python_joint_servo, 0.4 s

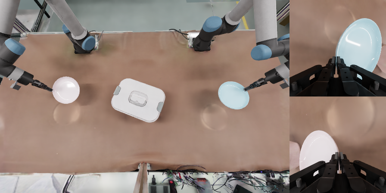R joints -220 -86 116 -109 -61 -23, 487 -619 186, 18 48 -86, -30 -80 -52, 3. L joints -168 -79 108 -123 -121 -9, 526 660 215, 18 -48 -86, 29 -81 52, 3. Camera 822 27 940, -34 -1 -94, 2 100 -2
right.servo_j([-3.842, -1.497, 2.032, -1.905, -1.062, -0.400])
right.gripper.move(0.003)
left.servo_j([-2.933, -1.385, 1.883, -2.152, -2.107, -0.160])
left.gripper.move(0.003)

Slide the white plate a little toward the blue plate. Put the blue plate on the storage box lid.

right.servo_j([-3.844, -1.446, 2.086, -2.006, -1.063, -0.401])
right.gripper.move(0.000)
left.gripper.move(0.000)
